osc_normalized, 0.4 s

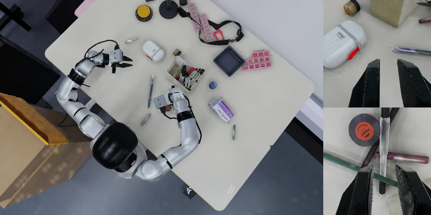R 293 -20 68, -8 4 -100, 50 87 -1, 20. L 299 226 133, 55 -66 -51, -77 -64 1, 16. Camera 138 -98 1328, 8 8 -99, 63 -77 -1

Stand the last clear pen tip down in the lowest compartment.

[0.002, -0.012, -0.188, -0.001, 0.016, 0.018, 0.46, 0.000, 0.000, 0.000, 0.000, 0.000, 0.000, 0.61]
